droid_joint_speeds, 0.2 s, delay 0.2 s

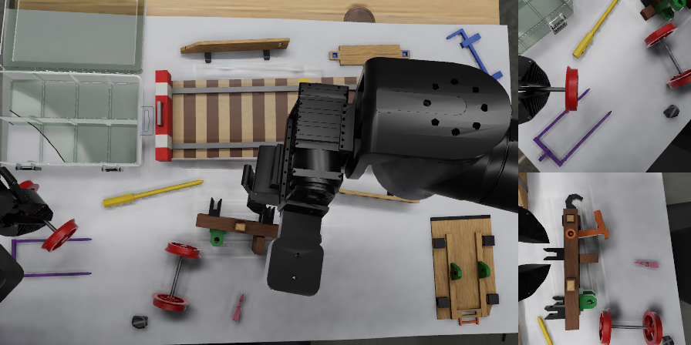R joints -81 -43 98 -115 5 -9 81, 291 -79 93, -23 3 -97, 16 99 0, 22. L joints -31 80 -50 -128 -9 -2 -72, 281 233 74, -11 -25 -96, -71 70 -10, 5. Camera 295 -1 699, 7 -10 -99, -1 -100 9

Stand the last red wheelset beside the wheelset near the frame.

[0.00, 0.00, 0.00, 0.00, 0.00, 0.00, 0.00, 0.75, 0.05, 0.41, -0.01, -0.17, -0.25, -0.64, 0.63, 1.00]
